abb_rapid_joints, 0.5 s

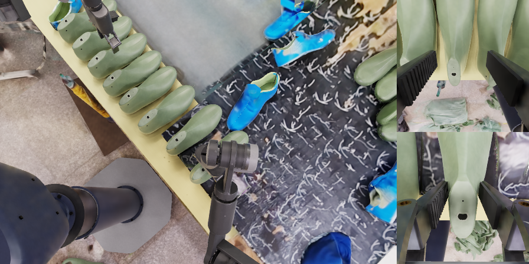R joints -42 85 60 -96 35 132 42, 442 -179 103, 0 -1 -100, 2 -100 1, 40. L joints -145 -62 146 -106 -68 114 -66, 455 342 144, -9 0 -100, 0 -100 0, 61. Camera 366 -218 1060, 13 15 -98, 76 -64 0
T_ROB_R: MoveAbsJ [-42.4,84.6,59.7,-95.7,35.0,132.2,42.3], vmax, fine, tool0;
T_ROB_R: g_MoveTo 40.2;
T_ROB_L: MoveAbsJ [-145.1,-61.8,146.1,-106.5,-68.4,113.8,-65.8], vmax, fine, tool0;
T_ROB_L: g_MoveTo 61.5;

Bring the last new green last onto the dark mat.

T_ROB_R: MoveAbsJ [-45.5,83.4,58.5,-95.6,33.8,128.8,41.4], vmax, fine, tool0;
T_ROB_R: g_MoveTo 0.0;
T_ROB_L: g_MoveTo 61.9;
